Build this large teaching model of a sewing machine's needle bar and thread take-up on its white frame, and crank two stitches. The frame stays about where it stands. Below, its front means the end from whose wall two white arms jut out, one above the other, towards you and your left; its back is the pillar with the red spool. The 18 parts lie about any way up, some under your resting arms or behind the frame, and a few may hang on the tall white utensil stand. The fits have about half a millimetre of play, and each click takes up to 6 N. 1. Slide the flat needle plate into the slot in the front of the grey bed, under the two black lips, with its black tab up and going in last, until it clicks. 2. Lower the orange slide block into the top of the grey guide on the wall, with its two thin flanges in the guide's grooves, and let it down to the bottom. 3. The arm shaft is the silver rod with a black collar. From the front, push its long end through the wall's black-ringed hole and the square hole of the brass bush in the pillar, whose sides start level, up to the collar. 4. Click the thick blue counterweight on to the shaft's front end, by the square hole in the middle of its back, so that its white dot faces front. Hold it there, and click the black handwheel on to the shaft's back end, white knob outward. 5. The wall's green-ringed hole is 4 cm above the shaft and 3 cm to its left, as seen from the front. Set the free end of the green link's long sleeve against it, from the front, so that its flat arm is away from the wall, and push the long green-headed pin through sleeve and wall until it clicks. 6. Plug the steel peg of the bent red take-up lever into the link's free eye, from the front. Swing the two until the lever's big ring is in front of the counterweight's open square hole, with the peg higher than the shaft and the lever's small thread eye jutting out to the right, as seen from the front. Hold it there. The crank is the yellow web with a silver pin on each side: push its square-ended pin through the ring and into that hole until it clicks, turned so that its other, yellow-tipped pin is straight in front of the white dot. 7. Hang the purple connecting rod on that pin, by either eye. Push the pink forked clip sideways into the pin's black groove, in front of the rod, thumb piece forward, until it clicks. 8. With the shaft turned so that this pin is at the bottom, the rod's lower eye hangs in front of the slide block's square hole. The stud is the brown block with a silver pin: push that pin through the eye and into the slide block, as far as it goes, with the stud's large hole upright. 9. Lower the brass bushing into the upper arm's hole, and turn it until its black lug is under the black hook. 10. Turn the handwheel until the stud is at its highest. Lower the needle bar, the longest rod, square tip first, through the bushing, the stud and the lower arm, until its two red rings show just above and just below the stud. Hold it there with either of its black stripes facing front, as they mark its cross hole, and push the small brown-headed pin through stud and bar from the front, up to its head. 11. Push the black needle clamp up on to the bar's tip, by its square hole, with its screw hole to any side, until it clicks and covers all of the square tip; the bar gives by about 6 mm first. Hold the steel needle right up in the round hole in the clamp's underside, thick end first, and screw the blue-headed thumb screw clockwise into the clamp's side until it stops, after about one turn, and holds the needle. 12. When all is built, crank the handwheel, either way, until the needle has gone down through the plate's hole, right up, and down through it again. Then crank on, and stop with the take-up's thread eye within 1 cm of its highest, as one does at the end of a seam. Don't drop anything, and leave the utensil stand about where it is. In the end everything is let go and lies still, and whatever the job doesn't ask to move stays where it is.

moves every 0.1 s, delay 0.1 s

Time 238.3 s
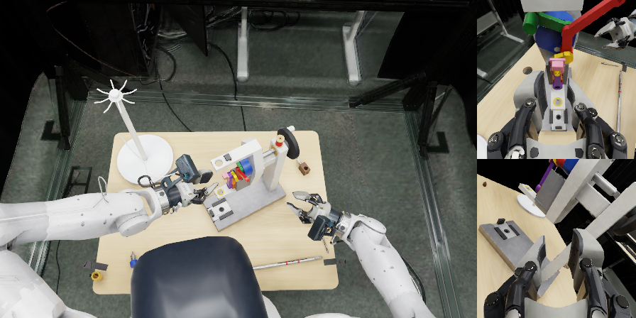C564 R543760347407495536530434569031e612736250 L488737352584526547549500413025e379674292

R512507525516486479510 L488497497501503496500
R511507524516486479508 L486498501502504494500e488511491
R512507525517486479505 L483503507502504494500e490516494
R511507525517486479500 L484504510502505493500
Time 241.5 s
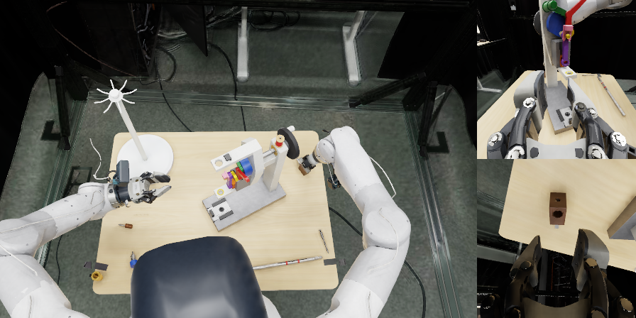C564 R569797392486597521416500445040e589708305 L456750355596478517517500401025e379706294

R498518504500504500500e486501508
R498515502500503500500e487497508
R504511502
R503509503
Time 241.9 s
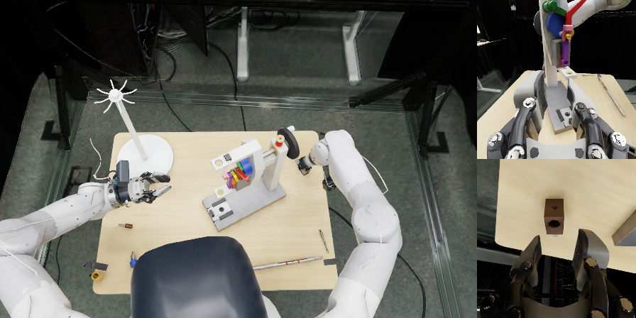C564 R568803394487597522414501448040e585709307 L456750355596478517517500401025e379706294

R500510502
R500508500
R500506500e491495505
R499507500e489494506
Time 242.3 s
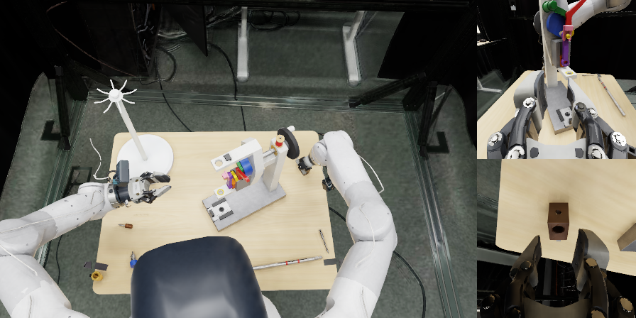C564 R566806394486597522414499449040e582710308 L456750355596478517517500401025e379706294

R504506501
R503506502
R500506501
R499505500
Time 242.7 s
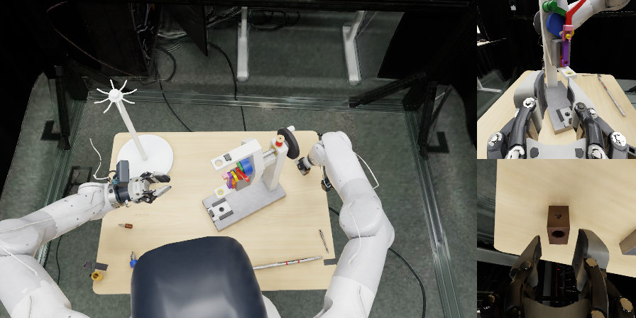C564 R567807395488597522414501448040e579709310 L456750355596478517517500401025e379706294

R500502500e495499502
R500501500500500500460e496498502
R502500500500500499460
R501500500500500500473
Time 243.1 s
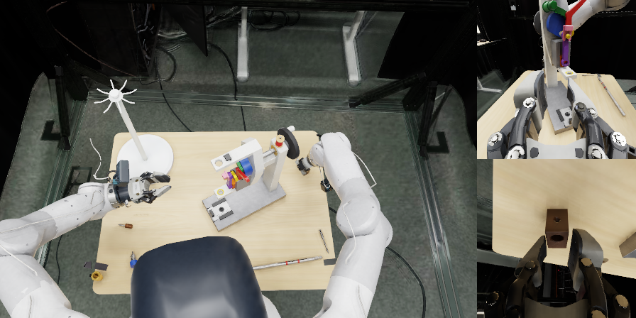C564 R567808395488597522414501449024e578709310 L456750355596478517517500401025e379706293

R500500500500500500477
R500500500500500500477
R500500500500500500477
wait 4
R500495500 L497499497499497499500
R500489500 L494498495497494497500
R501480499500501502490 L489497491496490494500
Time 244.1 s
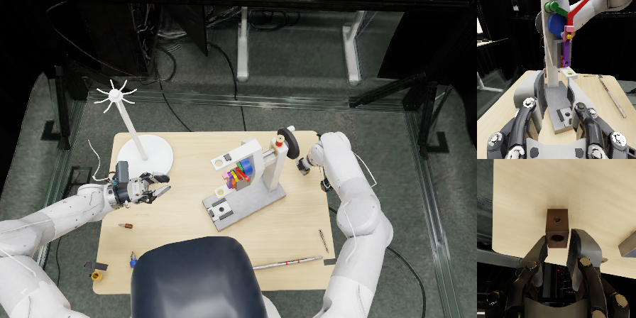C564 R567807395488597521414501448024e579708310 L455749355595477520520498402025e377706292

R501474498500501503490 L486496488495487492500
R499472488499501508490 L484497486494487491500e480508470
R496473478499501512490 L485497486495488490500e483510471
R498482481499501509490e523480486 L489497491497492492500
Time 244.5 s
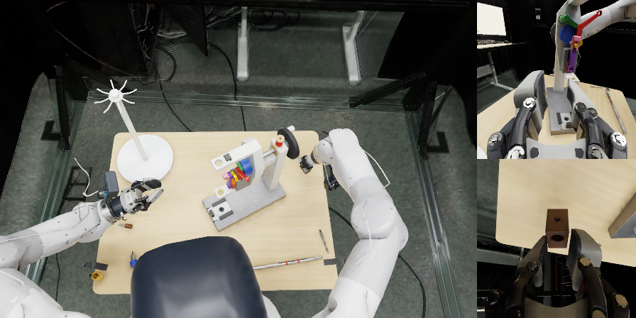C564 R567797389479596520414492450024e587701306 L448747351586468540538488408025e370706283

R493483480499501509490e520482485 L492498491497494494506
R492482474499501510490 L491497491497493493506
R492481469499502511490 L490499489496492492500
R493488481499501507490 L494501492497495495500e495507486
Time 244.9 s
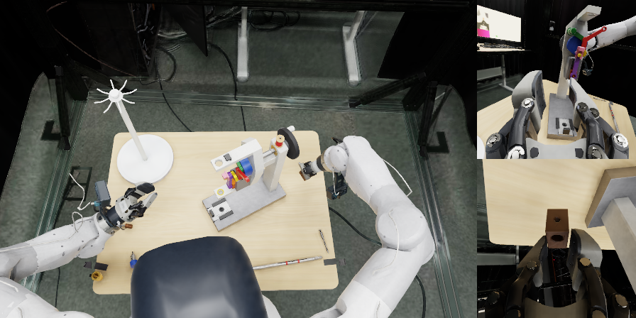C564 R564790380467592519415479452024e597695298 L444746348578461550546480413030e367708277

R489488482499500508490 L495500492497496495500e495508485
R486486475499501510490 L492498491496495492500
R484483470499501512490 L491499488495494491500
R488488481499501508490 L494501491497496494500
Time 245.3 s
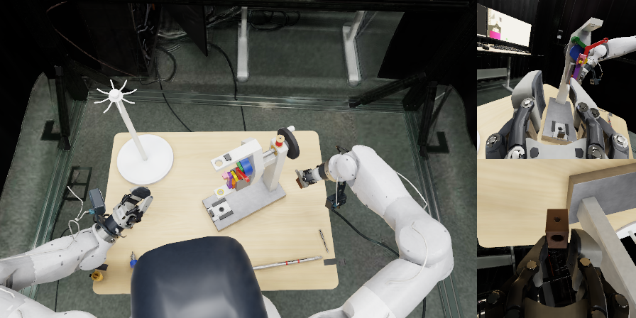C564 R559785370455588518418468453024e604693290 L441745344570457557549471418030e365710272

R487489482499501508490 L495501490497496494500
R483487476499501510490 L493501489496495492500
R480485472499501512490 L493501486494495491500e496508483
R486490482499501508490 L496502490496497494500e496507484
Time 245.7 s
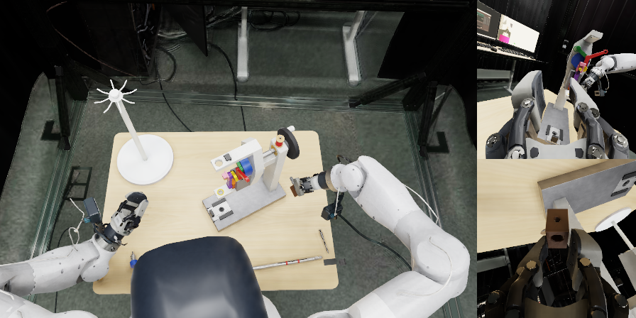C564 R554782363446582518421458454024e609694283 L439745341563454563551463422030e364711270

R485490483499501508490 L495501490496497494507
R479487479499502510490e512511480 L495500487496497492507
R475486475499502511490e513513477 L495501484494496490500
R482490483499500508490 L497502489496498494500
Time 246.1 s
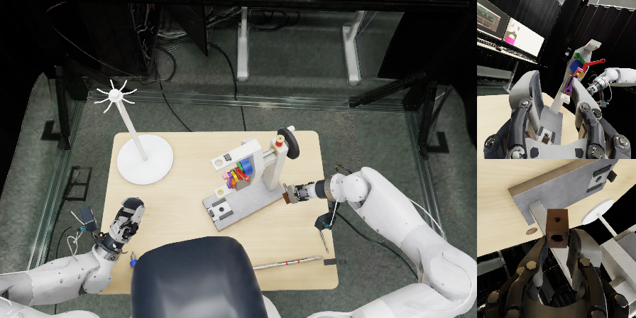C564 R546777355437575518426448457024e614696276 L436745337554451568550453427036e363713265

R481491485499500508490 L498503488496499494500e498506486
R477489482499501510490 L497502487495498492500e498508483
R472487477498502512490 L497503484494498491500
R481492485499501508490 L498501489496499494500
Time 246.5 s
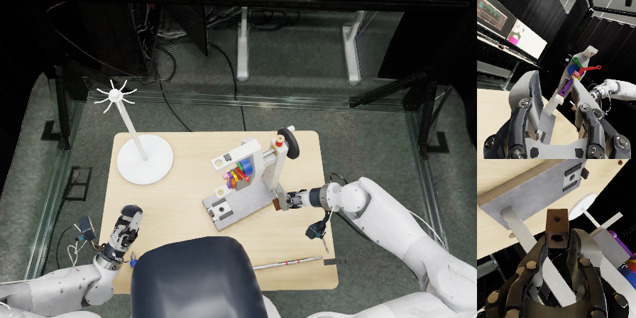C564 R536772346426565518434437459024e616699270 L435745331547451573546442432037e363715261

R480492487499500507490 L499502489496499494500
R474489485499501509490 L499502486494499492500
R469488481498501511490 L500504483493499491500e499506484
R480493487498501508490 L500503488496499494500e499506484
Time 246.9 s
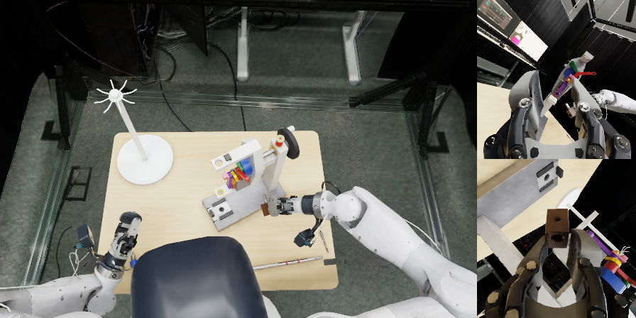C564 R528769342420557518441430460024e617701268 L435746327542451577541435436037e362716258

R479493489499501507490 L500503487496499494500
R472490488499501509490 L501502484494500492500
R466488484498500511490 L503503481493501490500
R478493489498500507490e499508502 L502504487495500494500
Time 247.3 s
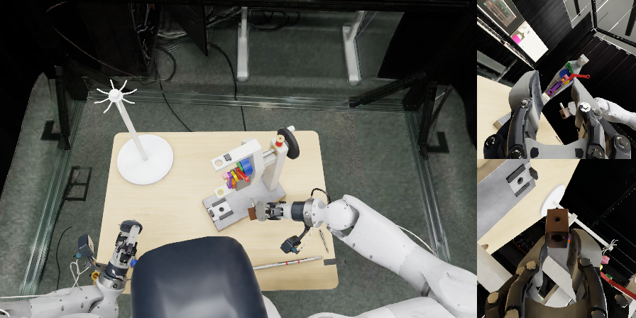C564 R515764337413546519451422462024e617702268 L435746321535453581533425442037e362718253

R478494491499501507490e499508503 L504504487494500494500e500505484
R472491491499502509490 L505504484493501492500e500506481
R465489487498500510490 L505504480493501491500
R476493491498499506490 L503503487495500494500
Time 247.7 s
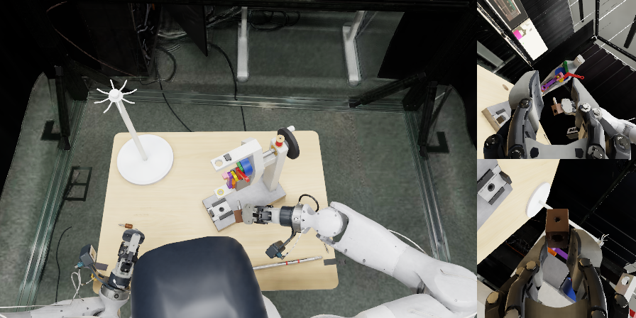C564 R505760333409536520459416464024e616704272 L436748315532457584525418449037e362719249

R477493492499500506490 L506503488495501494500
R471490494499501509490 L508504486493502492500
R464489489498500510490 L510505483492502491500e502506482
R476494493498500506490e493509512 L506503488494501494500e502505481
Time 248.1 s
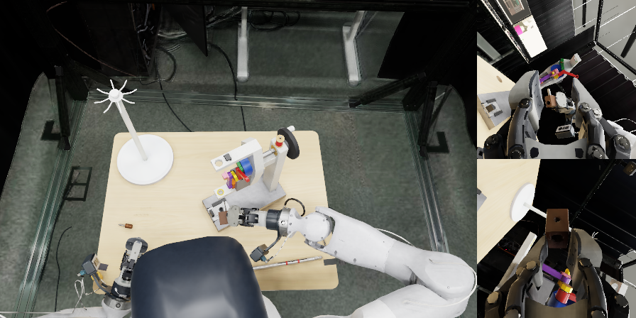C564 R494757331406526520468412466024e613705278 L439749310530461587515412455037e362720246

R476494493499500506490e492511512 L506502492495500495500
R471491495499502508490 L510502493494501494500
R464489492498500509490 L513502491493501493500
R476493494498500506490 L509502493495501495500e503505487
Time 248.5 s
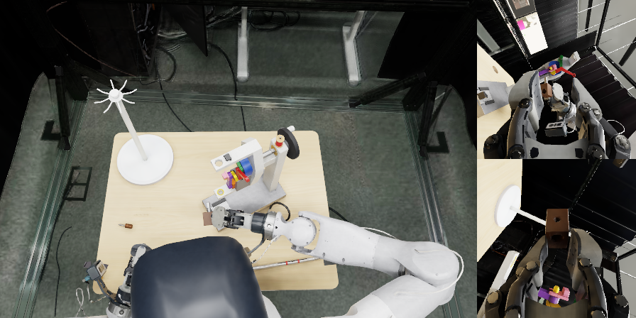C564 R484754329404518521475409467024e609708284 L442749308528465589509408461037e363722242

R477493496499500506490 L508501498496501496500e503505486
R471491496499501508490 L507500503496500496500
R464489494499501509490 L509498504496500495500
R478494496499500505490 L506498502498500496500
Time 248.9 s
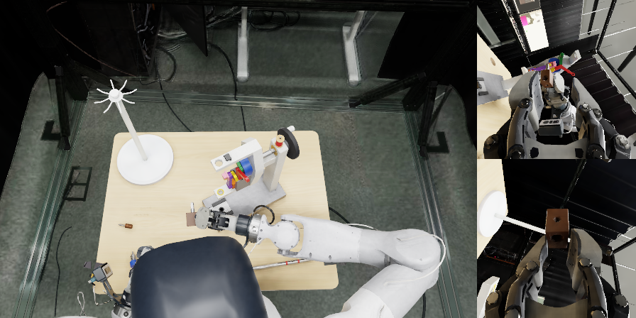C564 R473750328403509522484406468024e603710291 L446750307527469591503406467037e364724239

R481494496499500505490e489514508 L505498504499500497500
R480493499499501505490e487516509 L505498507499499498500e504506491
R478493496499500505490 L505497507499499498500e504506490
R483494498499501504490 L502498505
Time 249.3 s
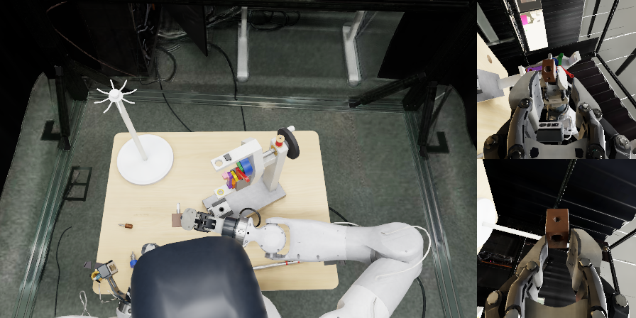C564 R464747326402502522491405469024e598715296 L448749309526470592499405469037e366726238

R487495498499501504490 L502499505
R489496498499500503490 L502499505
R491497499 L502498505
R493497499500501502490 L501498504e502502494
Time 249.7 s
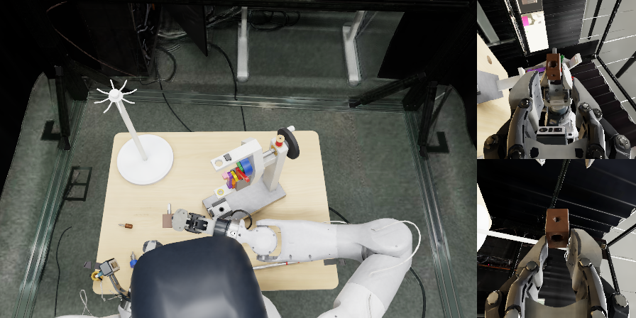C564 R458745325402498522495405470024e594717299 L449748311525471592499405470037e366728237

R495498499 L501498504e502501492
R495498499499500502490 L500499503
R495497499 L500499502
R495497500 L501500502
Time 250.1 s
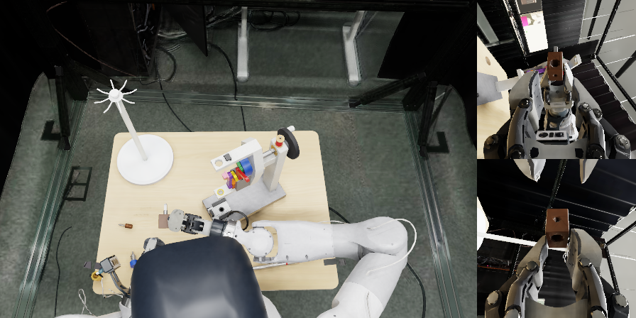C564 R456744324403496522497405470024e592718301 L449747313525470592499405470037e367728235

R496498500500501501490
R498499500
hold
hold
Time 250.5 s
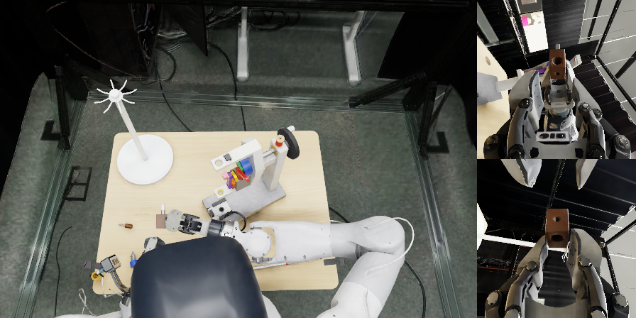C564 R455744324403495523498405470024e591719301 L449747313525471592499405470037e367729236

hold
L501499504
L502497508
L503495511
L503495510
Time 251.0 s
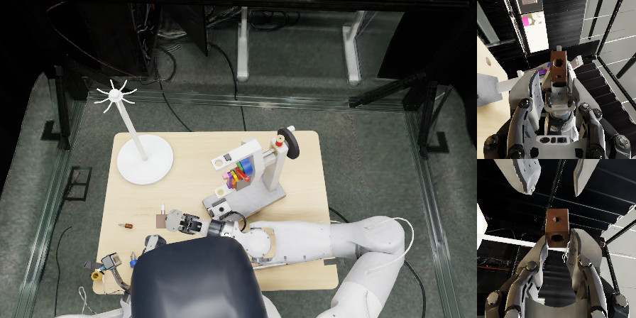C564 R455744324403495523498404471024e591719301 L450747316525471592499404470037e367729236

L503495509
L502496506
L501497505
L501498505e503504498
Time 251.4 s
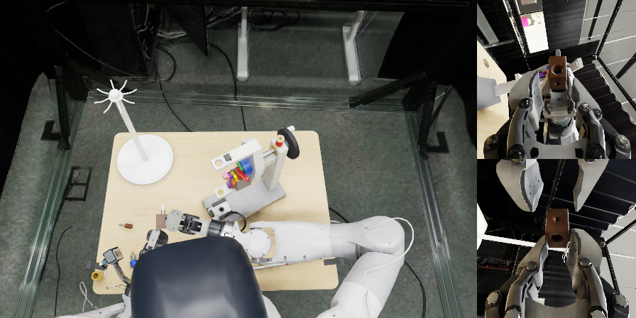C564 R455744324403495523498404471024e591719301 L451746319525471592499405470037e368730237

L502497506e503505498
L501498505
L501498505
L501498503
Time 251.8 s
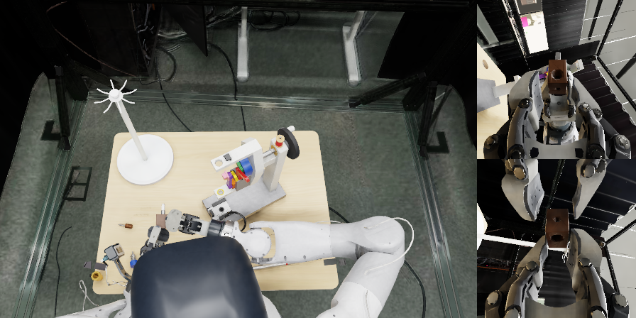C564 R455744324403495523498404471024e591719301 L452745321525471592499405470037e368731237

hold
L500500500500500499464
L500500500500500499464
L500500500500500499476
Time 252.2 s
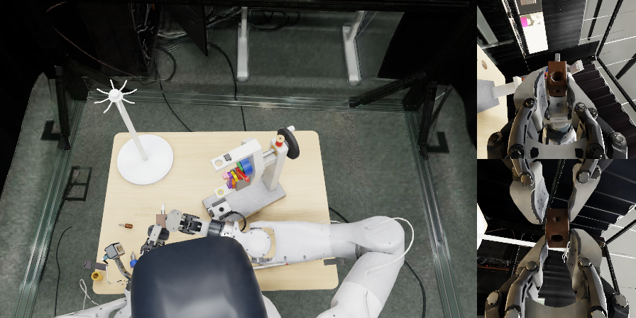C564 R455744324403495523498404471024e591719301 L452745321525470592498405470024e369731237

L500500499500500500477
L500500499500500500477
L500500499500500500477
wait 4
R500500500500500500514
R500500501500500500510
R500500501500500500508
hold
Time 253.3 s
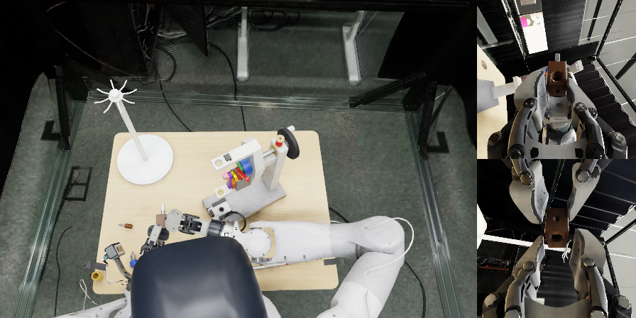C564 R455744324403495523498405470033e591719301 L452745321525470592498405470024e369732237

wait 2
R507501498
R512501497
R513502497
R508500498
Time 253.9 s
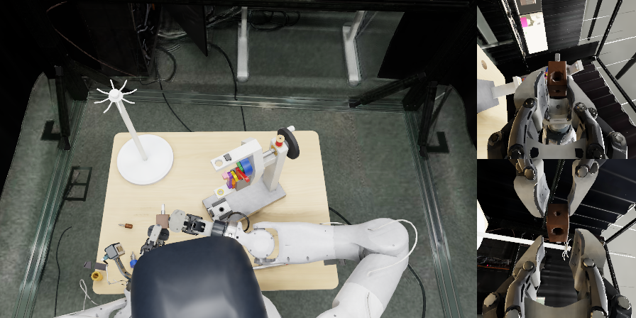C564 R458744324403495523498404471033e593719299 L452745321525470592498405470024e369732237

R507500498
R507500497
R507501497
R507501498
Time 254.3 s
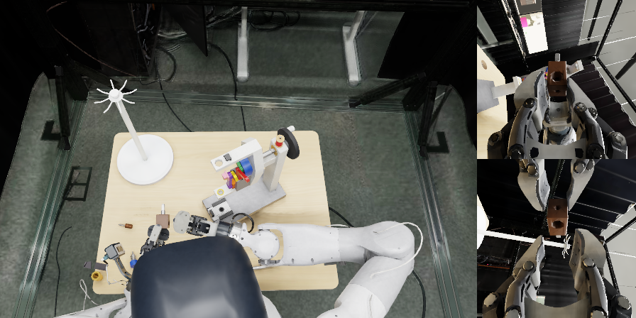C564 R461744323403495523498404471033e596718297 L452745321525470592498405470024e369732237

R507501498
R507501498
R504500498
R502500499
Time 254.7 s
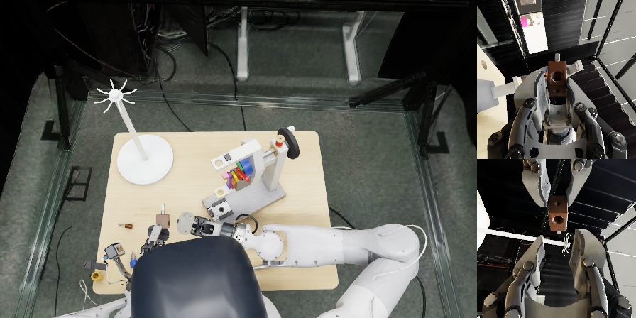C564 R463744323403495523498404471033e598718296 L452745321525470592498405470024e369732237

hold
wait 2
R507500500498500502500 L504501504502502505490
R514500501495500504500 L508503508504504510490
R530503505490502507500 L509504514507506518490
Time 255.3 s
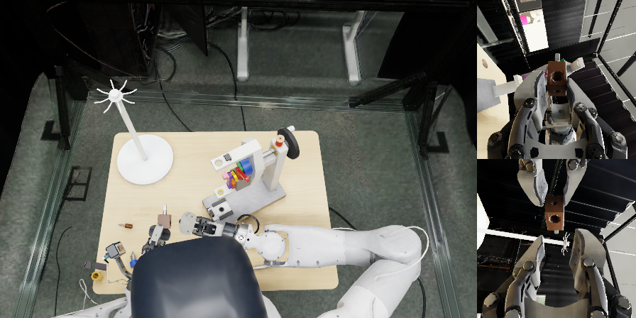C564 R465744323403493523500404472033e599717294 L453745322528470591502405469024e368731238

R541504507487502509500 L510504517510508524490
R550506509484503511500 L509503517511509526490
R554505510482504513500 L508503517510509526490
R557506511480504514500e523504460 L507502516510509526490
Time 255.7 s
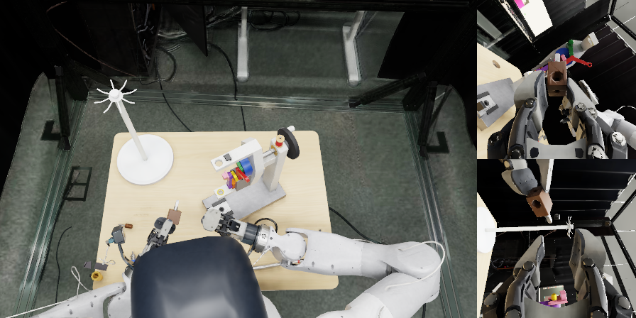C564 R482743325405482527516402491033e608717283 L458748327549472582527415455024e366727243

R556506510479503515500e520504460 L507501516511509525490
R555505511478504517500 L508502516511509525490e495490508
R552505510477504517500 L508502517510509526490e496491508
R547506509477504517500 L508502518510508525490
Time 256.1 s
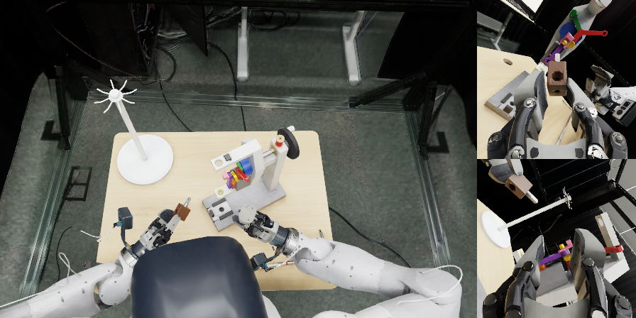C564 R507744329414468540543413523033e615717268 L463751332571486569548439437024e363722248

R543507508476504517500 L509501518511509525490
R537507506476503517500 L511502518511509525490
R533506505476503518500 L512501519511509525490
R528505505476503518500 L516502520511509524490
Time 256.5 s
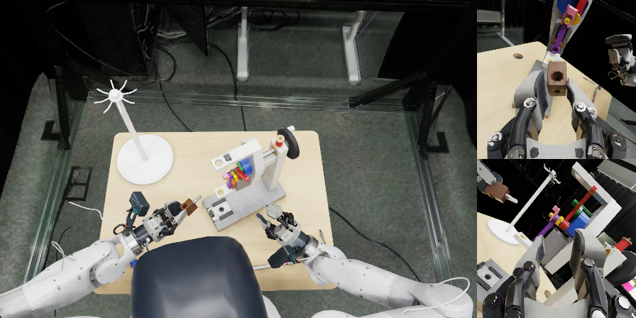C564 R521745331424463554563436544033e618716261 L468753337581503558555465424024e363720252

R524505504476503518500 L519502522511509524490
R520504503477503518500 L522502522509507521490
R518504502477503518500 L523502520508506517490
R519504502477502518500 L521502515505504509490
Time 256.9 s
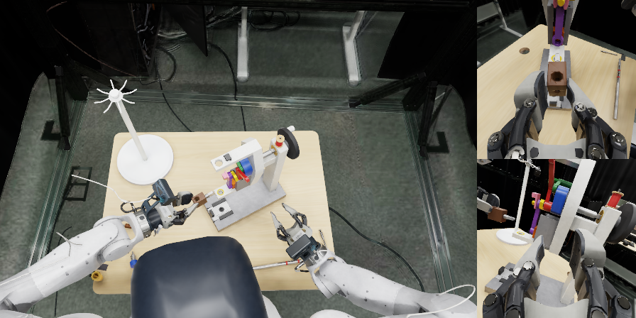C564 R532746334439466571579477557033e619714255 L477756345583525549551497414024e367724261

R522504503478502517500 L518502513502502504490e514517514
R513502502488502509500 L510501508e509512506
R503500499497501502500 L503497505
L499499502
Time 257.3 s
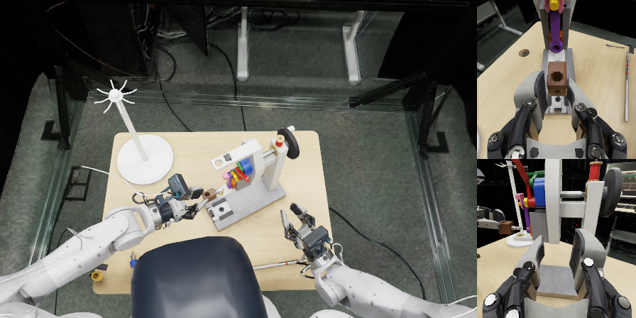C564 R538747335445471578582500557033e620711251 L482757348584528548549500413024e370728266

hold
L499499501
L499498502
L500498502
L500498502
L500498502
L499498502
L499498502
L499499502
L500499501
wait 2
L502499502
L503499503501500499490
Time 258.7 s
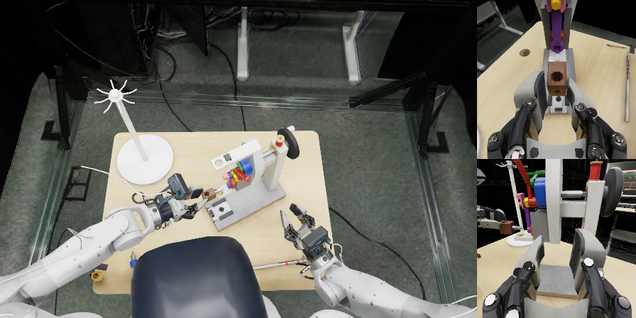C564 R538747335445471579582500557033e620711250 L482757348583527548550500413024e371728266

L505501505
L507502505
L505502503
L504501503
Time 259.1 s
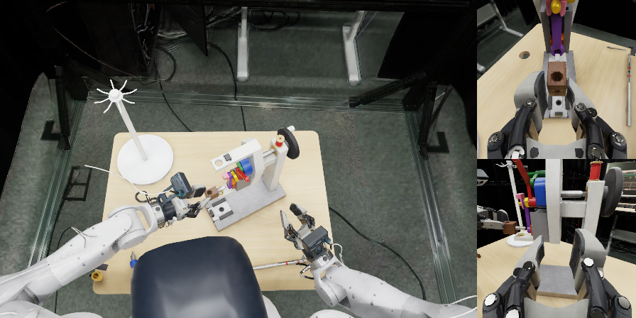C564 R538747335445471579582500557033e620711250 L484757349584527548550500413024e372730267

L504501504
L505500504
L505500504
L505500504
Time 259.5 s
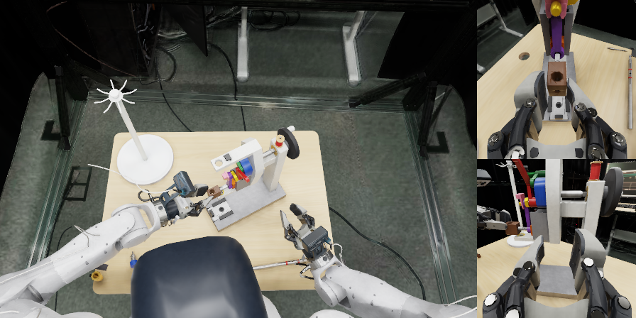C564 R538747335445471579582500557033e620711250 L486758350584527548550500413024e373731269

L504500503
L502500502
hold
hold
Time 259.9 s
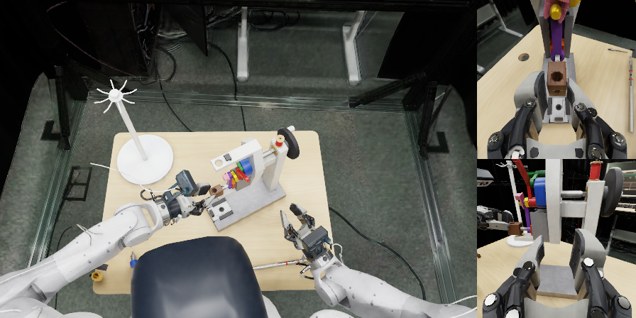C564 R538747335445471579582500557033e620711250 L487758351584527548550500413024e374732270

hold
hold
hold
L502500501
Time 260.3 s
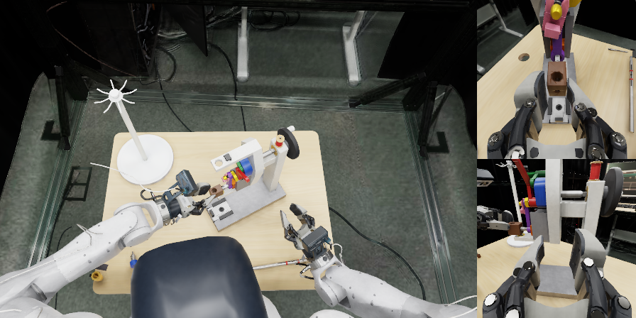C564 R538747335445471579582500557033e620711250 L487758351584527548550500413024e375732270

L504500502501500499490
L504500502
L504500502
L504500503
